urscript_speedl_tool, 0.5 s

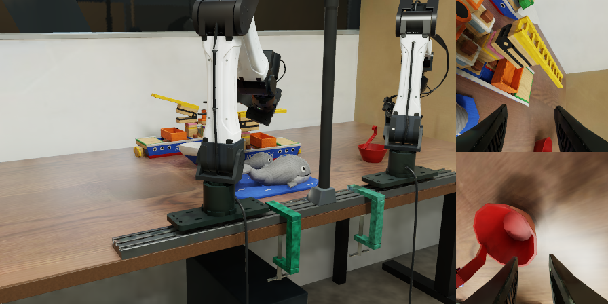R 493 301 1404, -35 94 -1, 94 35 5, 29. L 97 212 1310, 6 42 91, 39 -85 37, 45. Camera 379, 0 24 97, 100 0 0

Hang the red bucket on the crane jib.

speedl(in_tool([0.003, 0.009, 0.043, 0.01, -0.01, 0.00]), a=5) # right
rq_move(182) # right
speedl(in_tool([0.000, 0.000, 0.000, 0.00, 0.00, 0.00]), a=5) # left
rq_move(135) # left
